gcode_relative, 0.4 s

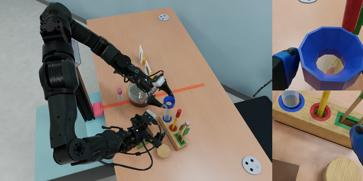R 299 -254 160, 80 33 -51, 46 -88 14, 83. L 380 -173 196, 59 -76 -26, -79 -62 0, 52. Camera 122 -561 922, 15 55 -82, 96 -27 0

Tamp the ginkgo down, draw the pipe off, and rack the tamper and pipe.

T1 G91 G1 X0.0 Y0.0 Z0.0 A0.0 B0.0 C0.0 S83.6
T2 G91 G1 X2.5 Y-3.8 Z-4.6 A1.8 B1.1 C0.2 S11.0
